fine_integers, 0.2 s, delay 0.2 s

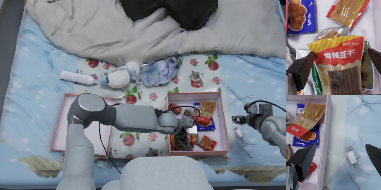R 407 -426 214, 43 3 -90, 9 -100 0, 76. L 348 -203 77, 0 -45 -89, -100 -1 0, 77. Camera 27 32 1365, 40 0 -92, -1 -100 -1
40689,-42572,21432,-30472,-1339,-6828,7591,34774,-20264,7738,19739,-19506,4624,7713

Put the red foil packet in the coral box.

34486,-33031,19448,-29193,-6719,-5720,7672,35613,-15349,16775,19915,-18710,5381,7786
